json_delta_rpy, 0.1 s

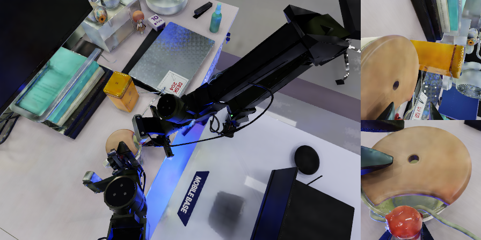R 231 -71 281, 54 63 -56, 74 -67 -5, 20. L 256 -21 331, 69 -58 -42, 32 -27 91, 30. Camera 70 -10 823, 16 -31 -94, -89 -46 0

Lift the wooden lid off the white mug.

{"right": {"grip": 0.00}, "left": {"position": {"x": 0.2, "y": 0.2, "z": 0.9}, "rotation": {"roll": -0.1, "pitch": -0.1, "yaw": 0.0}, "grip": 0.34}}
